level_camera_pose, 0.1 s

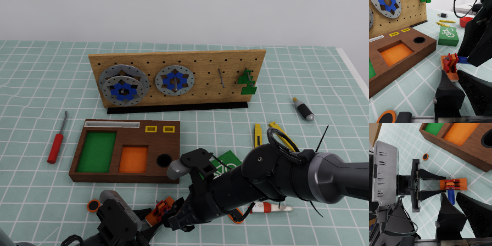R -4 502 176, -64 77 1, 62 51 59, 29. L -51 532 176, 61 53 60, 70 1 -72, 29. Camera 551, 2 78 63, 100 -3 0
R499626294436577501562551559029 L487633294561553560570501428029

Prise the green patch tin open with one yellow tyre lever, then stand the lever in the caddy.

R503621294437578501564550558029 L487633294561553560570501428000
